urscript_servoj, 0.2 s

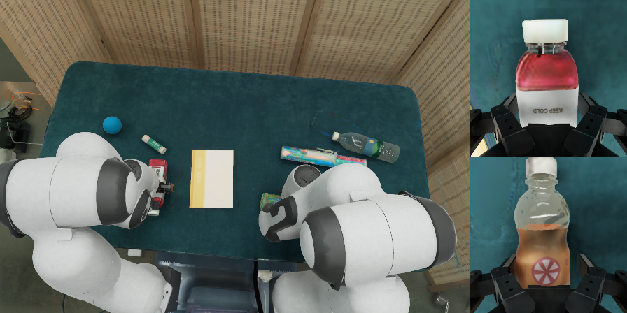R joints 0 0 10 -175 -1 175 64, 280 -197 28, 0 0 -100, -99 14 0, 72. L joints -18 7 22 -176 14 192 124, 312 255 26, 17 1 -99, -2 100 0, 73. Camera -22 -26 1188, 38 2 -93, 7 -100 1
servoj([0.0066, 0.0018, 0.1692, -3.0579, -0.0168, 3.0625, 1.1193]) # right
rq_move(38) # right
servoj([-0.3081, 0.1181, 0.3891, -3.0691, 0.2500, 3.3564, 2.1691]) # left
rq_move(35) # left

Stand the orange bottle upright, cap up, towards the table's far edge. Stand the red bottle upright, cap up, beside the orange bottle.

servoj([-0.0081, 0.0228, 0.1554, -3.0329, -0.0391, 3.0501, 1.1011]) # right
rq_move(160) # right
servoj([-0.3114, 0.1342, 0.3786, -3.0555, 0.2381, 3.3582, 2.1402]) # left
rq_move(158) # left
